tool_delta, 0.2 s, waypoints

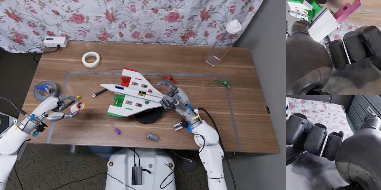R 82 609 305, -84 -53 -5, 26 -31 -91, 57, tips -46 -134 235, -42 -203 237, -13 -144 135, 8 -147 132, 28 -154 129. L -295 729 281, 79 60 10, -2 -13 99, 37, tips -62 143 225, -62 192 226, -25 147 126, -5 154 128, 13 161 121. Camera 947, 1 90 43, 100 -1 0

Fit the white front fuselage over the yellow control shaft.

R519511536491496506503t500500500i500500500r500500500 L436505527504473501463t500500500i500500500
